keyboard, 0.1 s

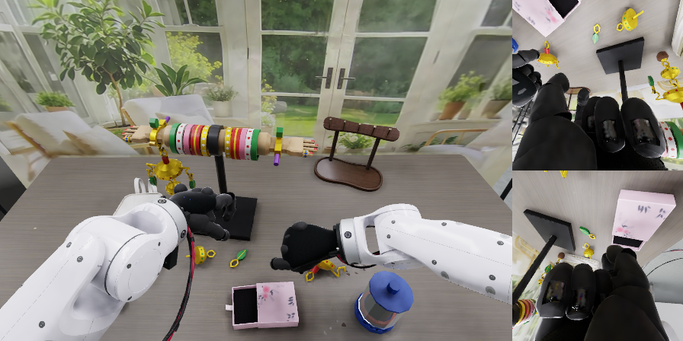R 58 560 287, -26 95 -15, 88 17 -44, 0, tips -5 -148 198, 1 -144 188, -10 -117 108, 4 -115 106, 15 -113 97. L -64 457 325, 54 84 -2, 1 1 100, 26, tips -15 140 197, -4 161 185, -8 129 111, 4 125 96, 20 119 86. Camera 690, -1 68 73, 100 1 0

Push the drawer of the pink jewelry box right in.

R> a1 f12 s7 k1 e1 l2 L> a3 f12 s7 x2
